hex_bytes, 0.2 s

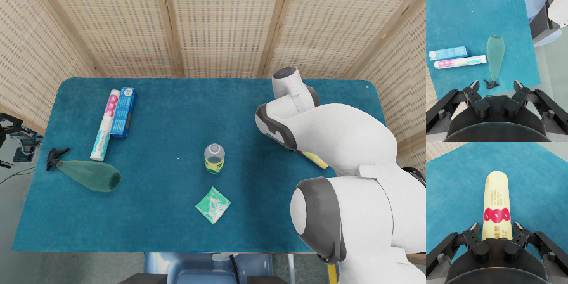R 336 861 336, 38 86 -33, -65 0 -76, 85. L -548 635 221, 17 98 -4, -25 0 -97, 85. Camera 890, 0 93 36, 100 0 0

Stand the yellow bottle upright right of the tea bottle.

800802807800800800000800800800800800800003
